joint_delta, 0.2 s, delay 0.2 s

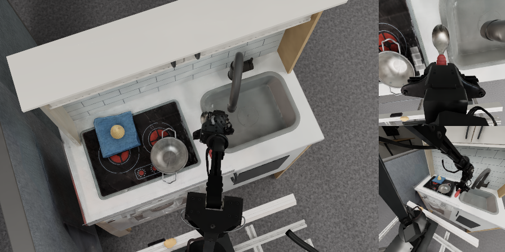R joints -25 14 23 6 55 -17, 281 -111 128, -1 4 -100, -17 -98 -4, 20. Camera 2 39 1325, 26 -9 -96, -31 -95 0

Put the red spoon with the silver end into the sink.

R429523483414512548480
